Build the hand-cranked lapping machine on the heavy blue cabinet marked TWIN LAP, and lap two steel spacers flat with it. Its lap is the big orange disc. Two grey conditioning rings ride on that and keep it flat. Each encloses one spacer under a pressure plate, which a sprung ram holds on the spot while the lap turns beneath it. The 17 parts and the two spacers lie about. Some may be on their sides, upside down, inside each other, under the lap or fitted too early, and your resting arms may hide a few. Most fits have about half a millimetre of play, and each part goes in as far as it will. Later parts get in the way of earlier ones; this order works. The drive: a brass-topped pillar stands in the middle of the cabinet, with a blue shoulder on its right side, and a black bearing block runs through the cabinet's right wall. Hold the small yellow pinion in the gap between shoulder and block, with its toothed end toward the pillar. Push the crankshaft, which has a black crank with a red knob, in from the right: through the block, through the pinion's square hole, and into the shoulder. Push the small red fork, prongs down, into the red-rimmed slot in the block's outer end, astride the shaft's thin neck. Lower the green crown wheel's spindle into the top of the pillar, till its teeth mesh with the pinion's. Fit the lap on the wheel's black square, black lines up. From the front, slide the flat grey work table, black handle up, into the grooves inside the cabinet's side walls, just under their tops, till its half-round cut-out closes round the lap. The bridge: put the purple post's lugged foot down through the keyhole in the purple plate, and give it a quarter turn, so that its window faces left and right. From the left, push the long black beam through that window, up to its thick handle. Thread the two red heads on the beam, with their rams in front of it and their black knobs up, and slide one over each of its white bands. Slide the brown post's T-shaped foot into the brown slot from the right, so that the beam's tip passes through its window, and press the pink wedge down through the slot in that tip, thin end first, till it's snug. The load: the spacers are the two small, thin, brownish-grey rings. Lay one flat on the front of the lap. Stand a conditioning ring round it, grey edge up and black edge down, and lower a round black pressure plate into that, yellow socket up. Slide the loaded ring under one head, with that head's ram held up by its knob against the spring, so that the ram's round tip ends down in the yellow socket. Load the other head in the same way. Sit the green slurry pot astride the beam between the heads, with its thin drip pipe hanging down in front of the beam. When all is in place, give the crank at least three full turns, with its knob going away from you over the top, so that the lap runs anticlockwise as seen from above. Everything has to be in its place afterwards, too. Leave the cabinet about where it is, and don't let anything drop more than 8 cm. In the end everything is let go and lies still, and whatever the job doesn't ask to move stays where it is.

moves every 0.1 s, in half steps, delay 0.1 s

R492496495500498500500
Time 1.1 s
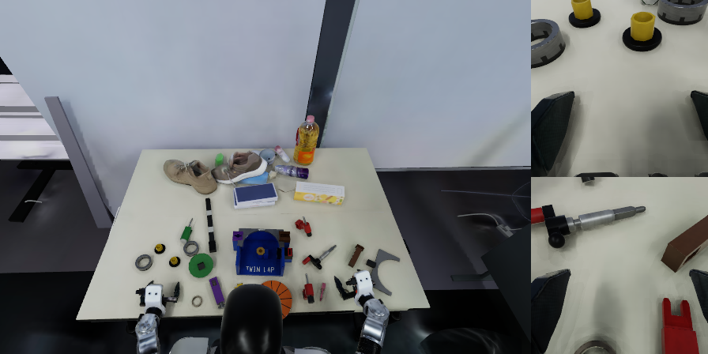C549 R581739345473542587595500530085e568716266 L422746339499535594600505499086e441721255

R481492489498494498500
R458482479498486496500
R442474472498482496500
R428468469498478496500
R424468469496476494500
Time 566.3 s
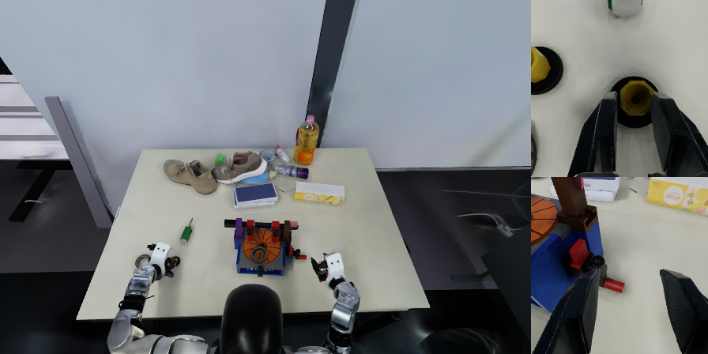C549 R552717351466535587593502536042e557723279 L425744359524570567595499468022e420698287

L498498494
L498484494
L500470494
L500464496
L502466494
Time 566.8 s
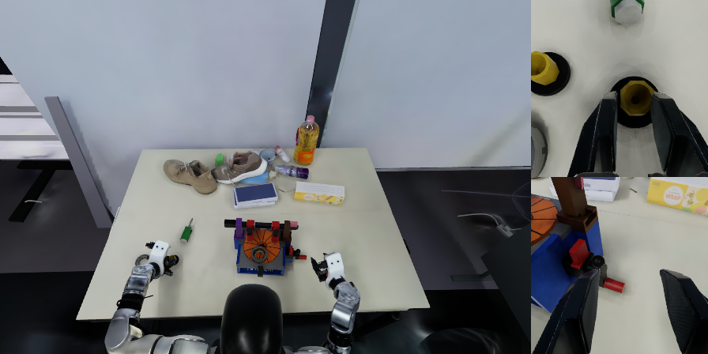C549 R552717351466535587593502536042e557723279 L425740359523570567595499468022e420696286

L500474494
L502482494
L500494494
L500502496
L498504496
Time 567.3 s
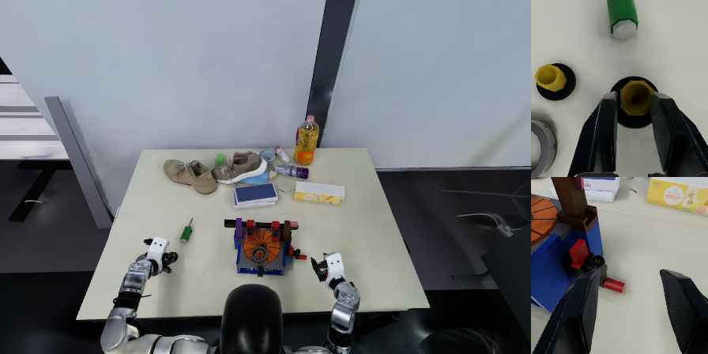C549 R552717351466535587593502536042e557723279 L425735359523570567595499468022e419693286

L496506496
L498506496
L498506496
L496506496
L498506496
L496506496
L496506496
L496506496
L496504496
L496506496
L498504496
L498504496
L508498495500504500490
L520492495502506500490
L543478491506514500490
L564466491508520497490
L550472494506516498490
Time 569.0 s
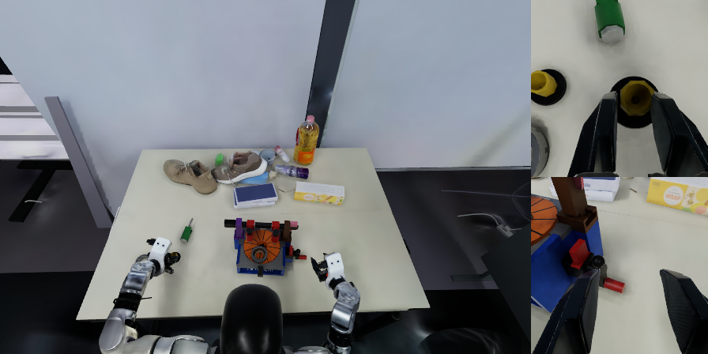C549 R552717351466535587593502535042e557723279 L428733358525570567594499465022e418692285

L552474492506516498490
L557470490506518498490
L569464489508522497490
L571464489508524497490
L576462491510524497490
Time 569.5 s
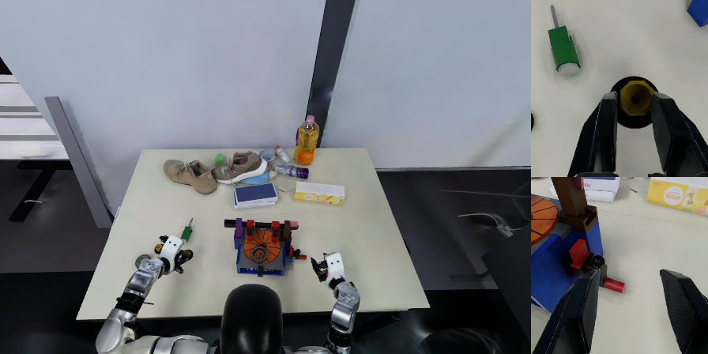C549 R552717351466535587593502535042e557723279 L442725357538565566587501450022e418690285

L574462491510524497490
L575468489510524497490
L577472486508524497490
L577480486508524497490
L579486484506524496490
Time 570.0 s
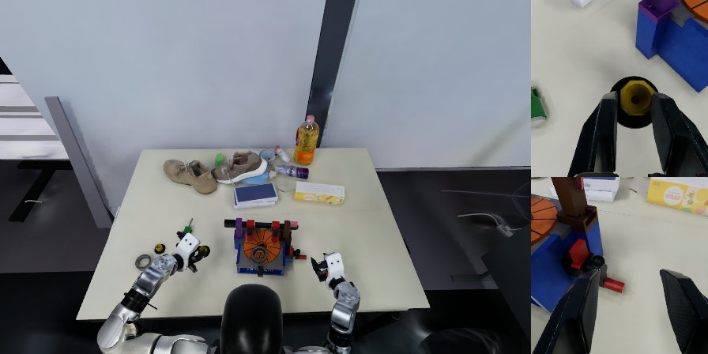C549 R552717351466535587593502535042e557723279 L459716356551558564576505435022e419689287

L579492484506526496490
L579492484506526498490
L579496486506522500490
L579498488506520500490
L569504489502516500490
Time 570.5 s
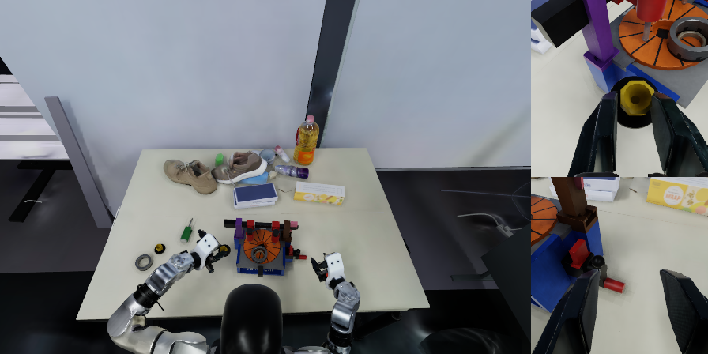C549 R552717351466535587593502535042e557723279 L477711354564551557563508423022e421692294

L568508491500512500490
L572508495500510502490
L558510494498508500490
L550514496
L544516501
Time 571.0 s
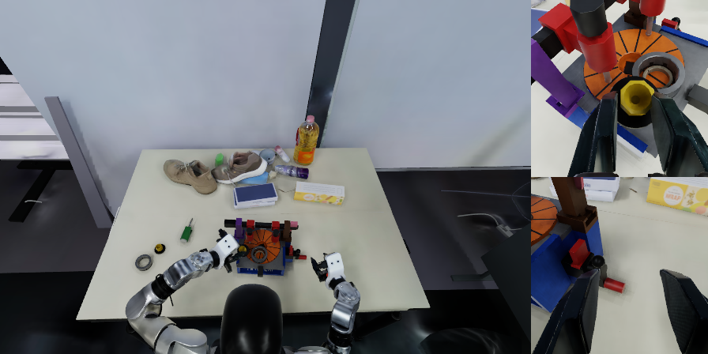C549 R552717351466535587593502535042e557723279 L491710353569549554556511418022e428695304

L544512499
L532514502
L528512504
L528508504
L520510503
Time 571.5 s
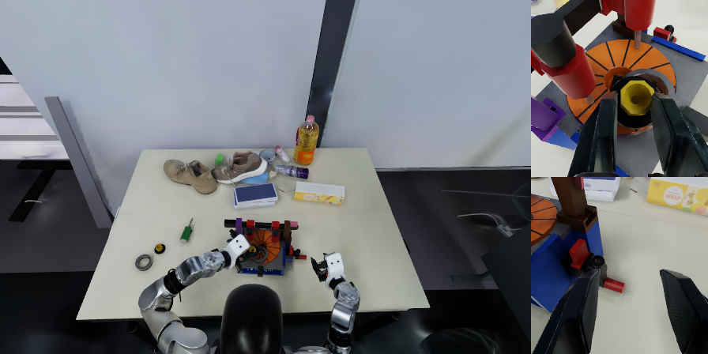C549 R552717351466535587593502535042e557723279 L499712354569549553556511418022e433698309

L518508501
L518508501
L520506503
L516504501
L514504501
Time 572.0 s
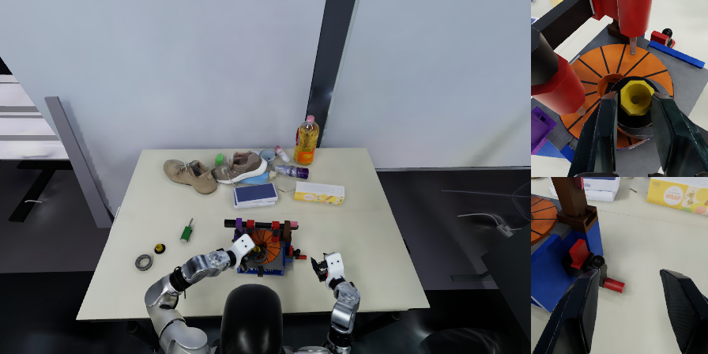C549 R552717351466535587593502535042e557723279 L503713355569550553556510418022e436699311

L512504501
L512504501
L508504499
L506502500
L504500500
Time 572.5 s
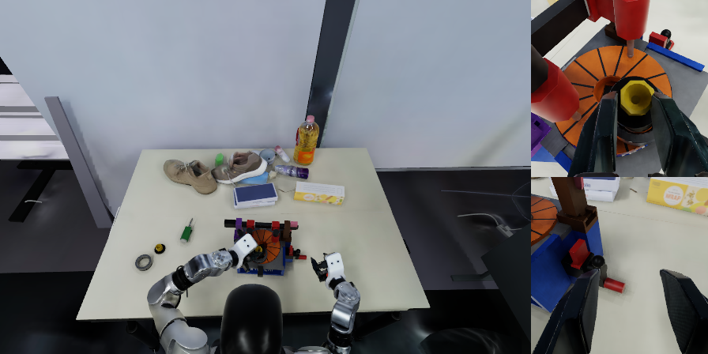C549 R552717351466535587593502535042e557723279 L504713355569550552556510418022e437699312

L506500500
L506500500
L504500500
L504500500
L504500500
L504500500
L504500500
L504500500
L504502500
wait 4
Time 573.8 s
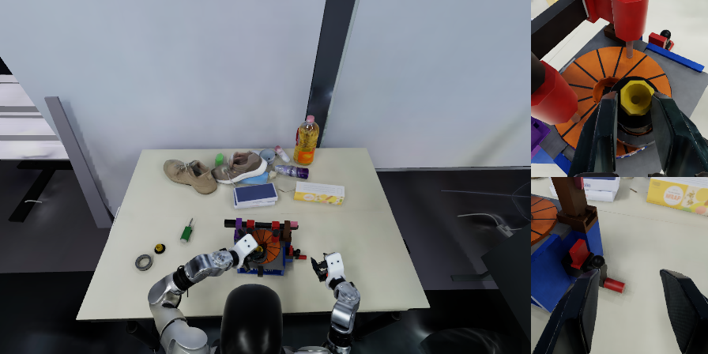C549 R552717351466535587593502535042e557723279 L504713355569550552555510417022e437699312

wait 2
L500502500
L500504500
L498508500502500500490
L498512500504502500490
L498512496
L498508494
L495506492
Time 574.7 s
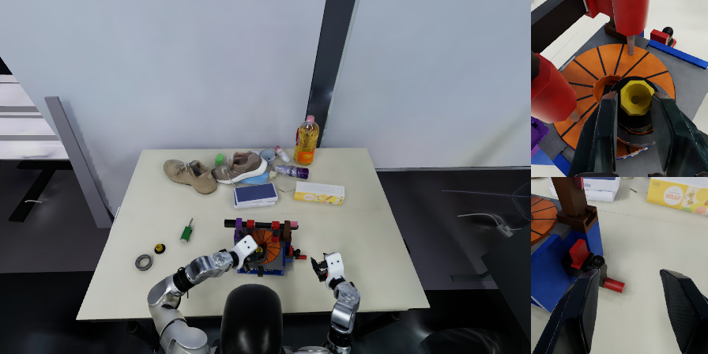C549 R552717351466535587593502535042e557723279 L504715355569549553555511417022e437700311

L493504490
L495504490498500500490
L497502492494500502490
L498502494488500505490
L500506496483502509490
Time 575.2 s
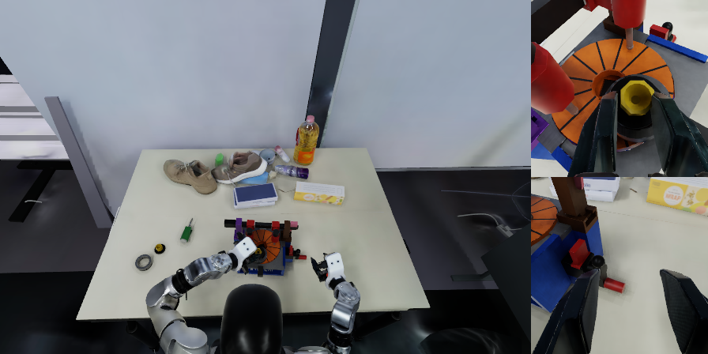C549 R552717351466535587593502535042e557723279 L503716354568551553555512417022e437700311

L500506498481500509490
L502508498479500512490
L502512496479500512490
L500512498479500512490
L498514498479500510490
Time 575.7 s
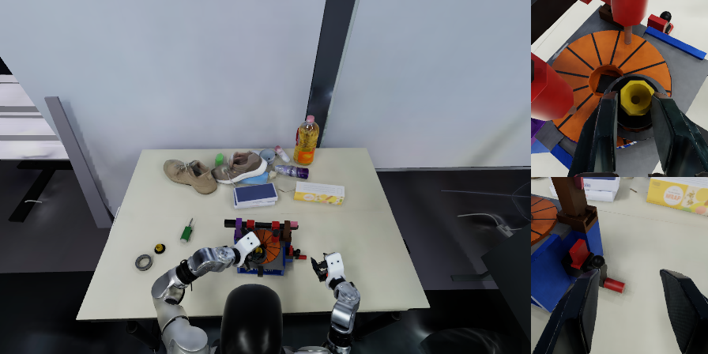C549 R552717351466535587593502535042e557723279 L504716354565560547554507416022e440696315

L500512498481500509490
L500514496484502507490
L500516496486502507490
L500514496490500503490
L500512498
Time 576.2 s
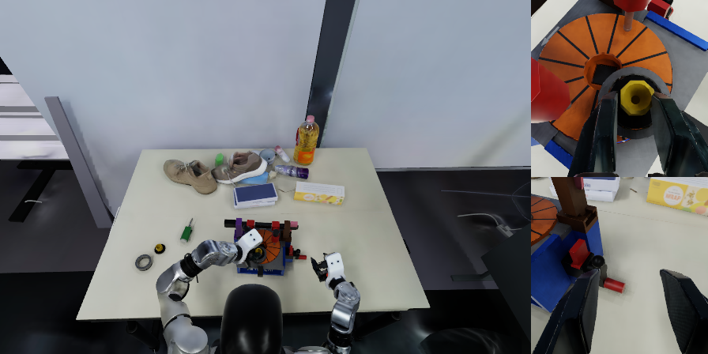C549 R552717351466535587593502535042e557723279 L504718355560569539554501416022e443693318

L500506498e494494498
L502504496e494492498
L500502496
L504500496
hold
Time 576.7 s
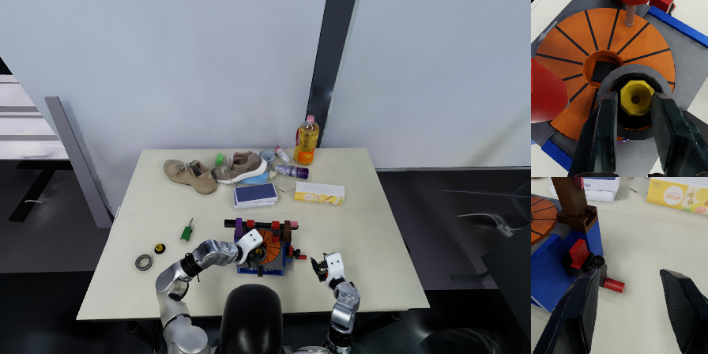C549 R552717351466535587593502535042e557723279 L504719355560570539554500416022e443692318

hold
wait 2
L500500496500502500514
L500500498500502500513
L500500498500500500511
hold
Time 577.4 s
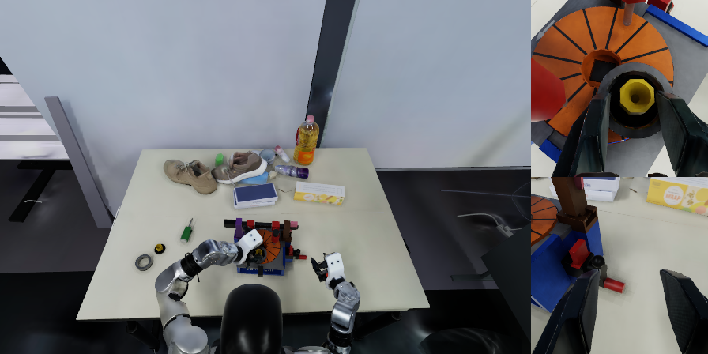C549 R552717351466535587593502535042e557723279 L504719354560571538554499416033e443692318

hold
hold
hold
hold
hold
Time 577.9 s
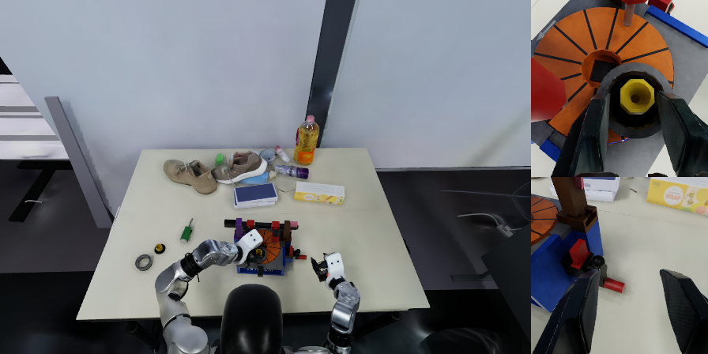C549 R552717351466535587593502535042e557723279 L504719354560571538554500416033e443692318

hold
L496494496
L491488493
R490496495502498500500 L477474486
R479492489506498498500 L467462480
R455484481510496499500 L466460478
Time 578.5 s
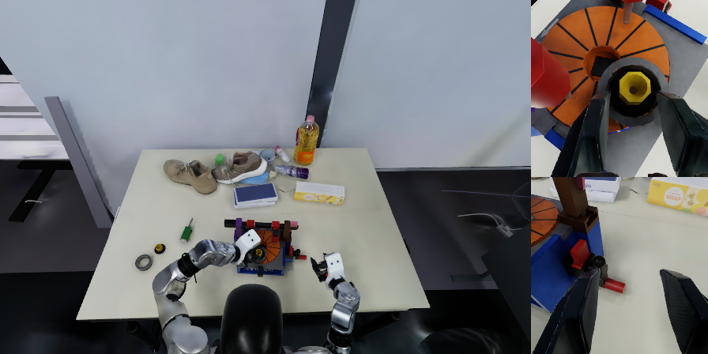C549 R551717351466534587593502536042e556724279 L501717353560571538554499416034e441691317

R434478477512494499500 L476464480
R451482483508494499500 L487478487
R447484488508494497500 L493482492502502498500e483478491
R439486490506496500500 L495484492502504496500e483480489
R425480489510494501500 L495484492
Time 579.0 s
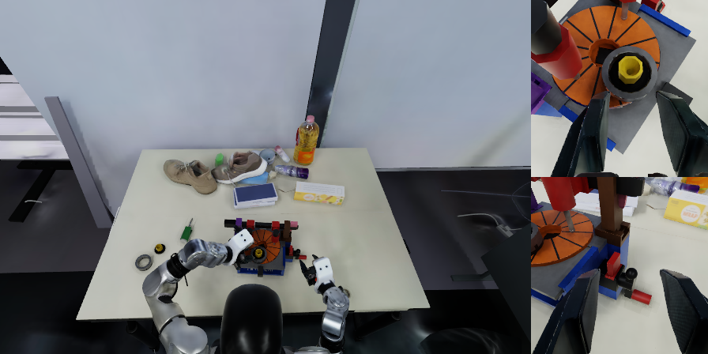C549 R540713347462528588592499540042e552726278 L497711350560570538554500416034e436687315

R423482489506496502500 L495478488501508492500
R411486488504494504500e536484501 L489468491505510488500
R396488479500488506500 L485460493509510485500
R396498481494488506500 L482458501513512483500
R405506489490492503500 L480454503512514477500
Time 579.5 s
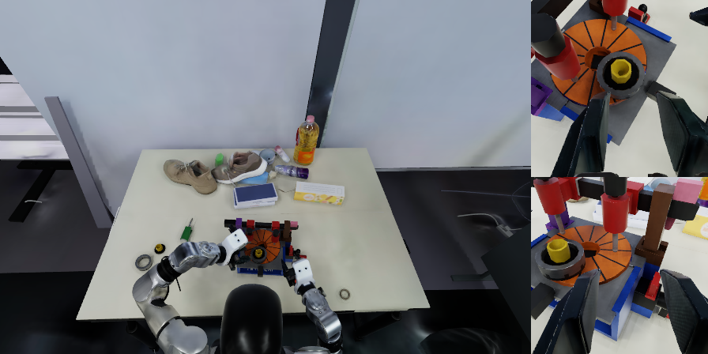C549 R524709346462524589591497540042e553725281 L495705347568564535547497412034e432685311

R421516490486492499500 L481458509515512479500
R436526497481496493500 L477460520516516475506
R440536500477496492500 L474462530518520471506
R448532506479494493500 L467472548520522469506
R464526507486496495500 L468480554520518472500
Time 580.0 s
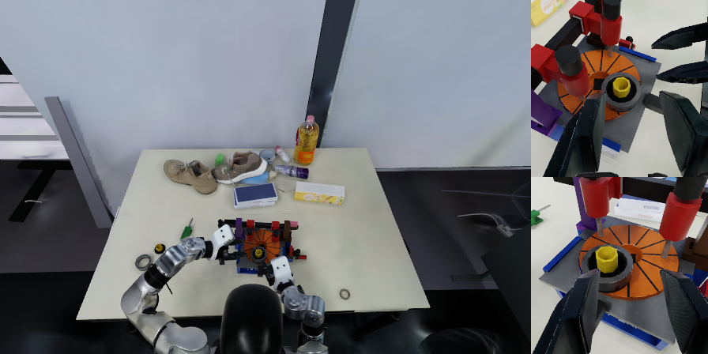C549 R510712346461533586591500542042e543725290 L491697349584546529534496406040e427686305

R482516507492498495500e517490513 L473492546517512481500
R488506503e527490506 L478504536511508487500
R492500501 L482510531507506491500
R486498497498496506500 L486512529506506494500
R492498499 L486512527506504496500
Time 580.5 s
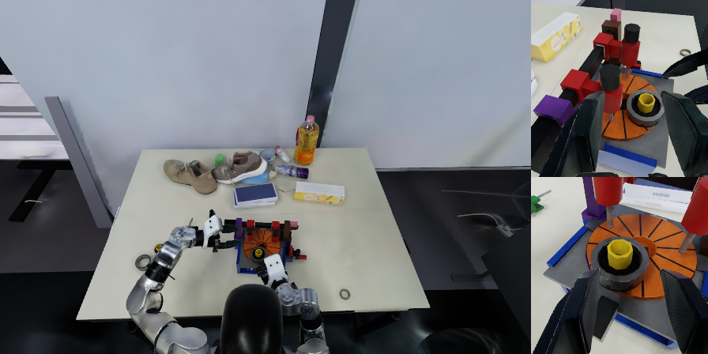C549 R507715347462538584591499542042e544723292 L488695357592530524525500403042e428691306

R494500500e528490502 L490508523506504496500
Re534488504 L489506519504502496500
R496500500 L491506517504502498500
R490496499 L493508517504502498500
R494496500 L495508514
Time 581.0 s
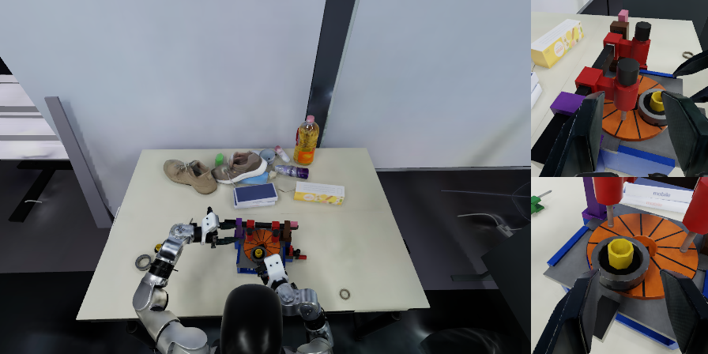C549 R507715347461538584591499542042e549722292 L486697361594525522522501402042e431693309

R494498500e512492505 L495506510
R496498500e512492505 L496502504
R494498498
R492496499
R494496500
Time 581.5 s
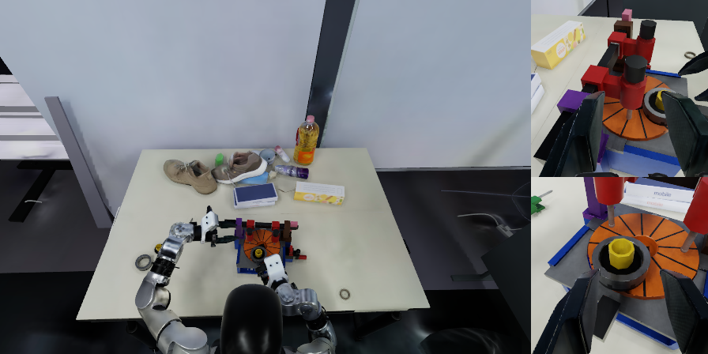C549 R507715347461538584591499542042e551721292 L485698363595524522522502402042e432694309

R496496500
R496498500
R496498500
R496498500
R498498500
R498498502
R498496502
R498496502
R498498502
hold
R494500506 L506502502
R491504511 L514502503
R488510523500498500500 L530506504502502500500
R484512531 L544510505
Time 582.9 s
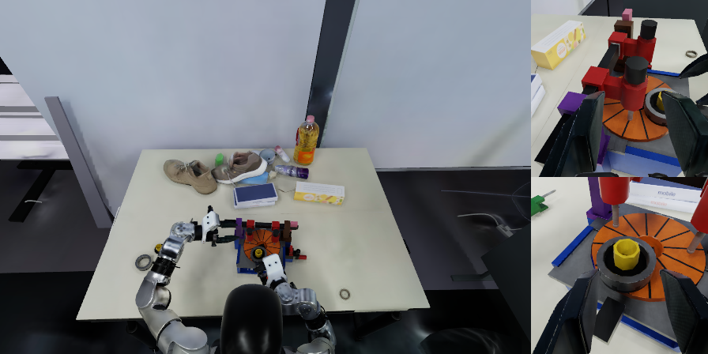C549 R505716348459538583590500544042e550721293 L487698363594525522522503402042e432694310

R484512535 L546512505
R484512533 L542512505
R488508525 L530510504
R491504519 L522508502
R495500510 L512504501
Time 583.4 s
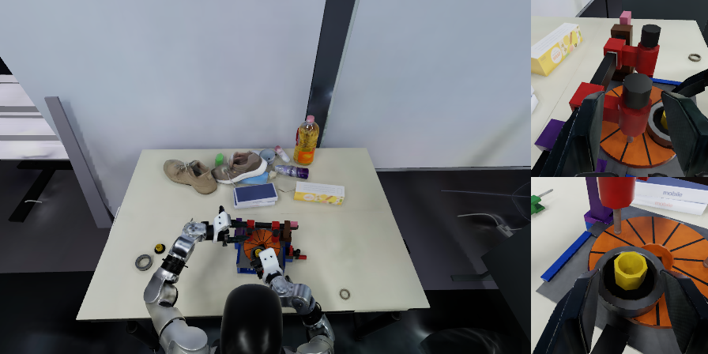C549 R502719353459539583590500544042e549721294 L495700364595525521521504402042e436695313

R498500506 L508502499
R500500504500500500460 L504500500500502498460
R500500504500500498460 L504500500500502498460
R500500504500502498472 L504500500500502498474
R500500502500500498479 L504500500500500500481
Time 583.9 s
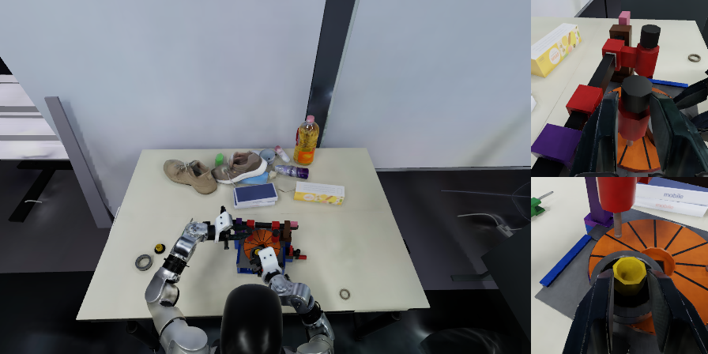C549 R502719354459538583590501544022e549721295 L495701364595524521520504402021e437695313

R500500502500500500479 L504500500500500500481
R500500502500500500479 L504500500500500500481
hold
hold
L504496500
L504494500
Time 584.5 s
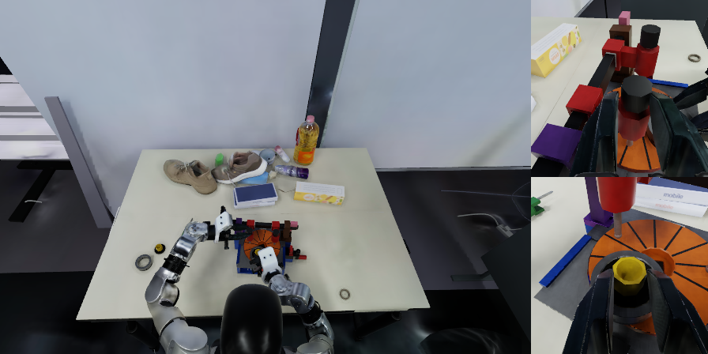C549 R502719354459538583590500544022e549721295 L496701364595524521520503402021e437695313

L502486500
L502478500
L502478500
L502476500
L500474500
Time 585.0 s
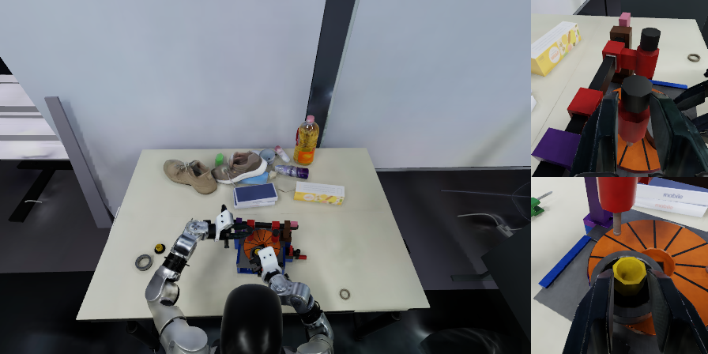C549 R502719354459538583590500544022e548721295 L496699364594526521521503402021e437694314

L500470500
L500474500
L500476500
L500476500
L500478500
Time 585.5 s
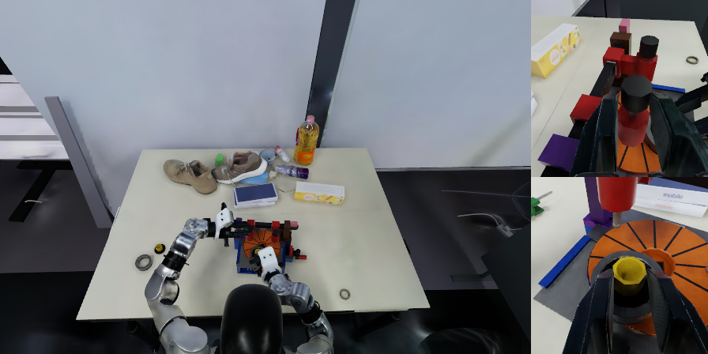C549 R502719354459538583590500544022e548721295 L496697364594527520520502402021e437693314

L500482500
L500484500504500496490
L500484500
L500484500
L500486500
L500486500
L500488500
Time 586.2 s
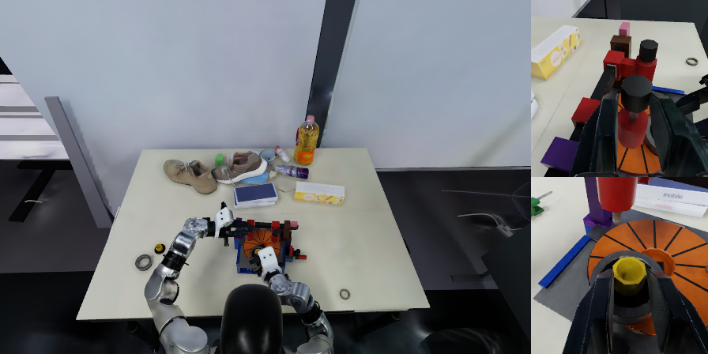C549 R502719354459538583590500544022e548721295 L496696364594526520520503402021e437692314

L500490500
L500490500
L502492500
L502494500
L502494500
L502494500
L500494500
L500494500
L502494500
L500494500
L500494500
L500494500
L502496500
R498500500 L502492500
R496498502 L500492500
R490498507 L500492500
R487498509 L500494500
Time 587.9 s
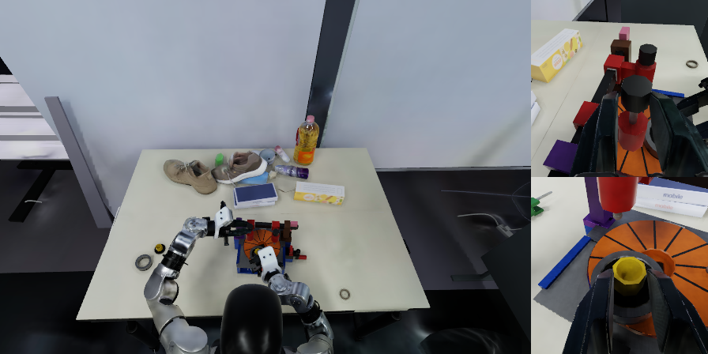C549 R502719355459538583590500544022e548720295 L496694364595525521521503402021e437692314

R481498515 L500496500
R479498518 L500496500
R478498524 L500496500
R478498524
R485498517
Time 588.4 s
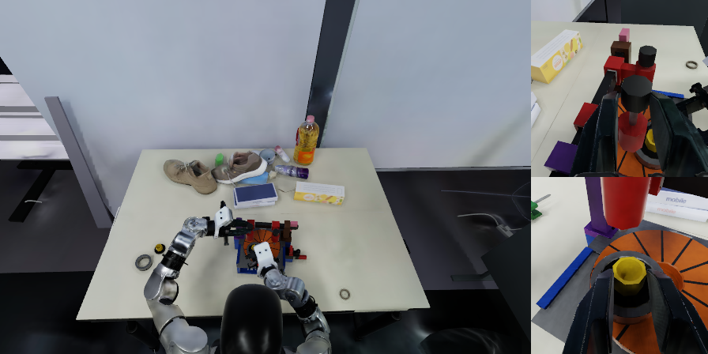C549 R498719359460539583590499544022e545719298 L496694364595525521520503402021e437692314

R489498515
R489498515
R489498517
R491498511
R493498511
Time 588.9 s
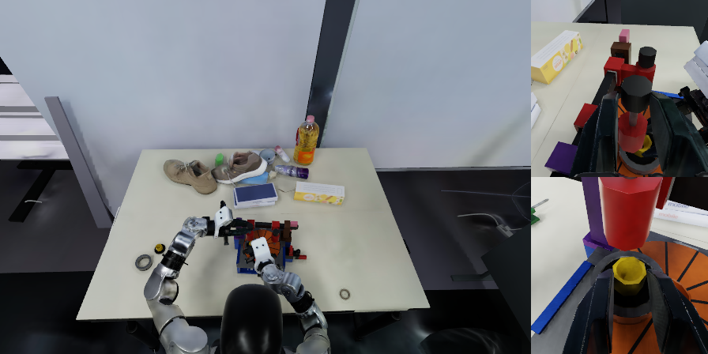C549 R497719362460539583590499543022e544718301 L496694364595525521520503402021e437692314

R493498513
R493498513
R493500511
R495500508
R494498506
